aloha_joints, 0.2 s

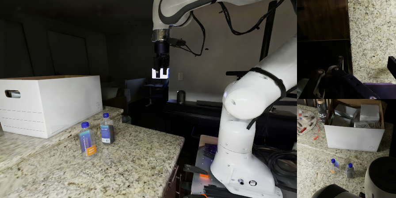R joints -7 -42 -3 -138 -10 101 0, 343 -100 376, 6 -16 -99, 12 98 -15, 75. Camera 109 525 407, 44 -87 -24, -89 -45 -2
[-0.124, -0.727, -0.052, -2.409, -0.167, 1.770, -0.006, 0.85]

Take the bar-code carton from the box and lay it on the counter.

[-0.120, -0.624, -0.032, -2.313, -0.085, 1.788, 0.107, 0.77]
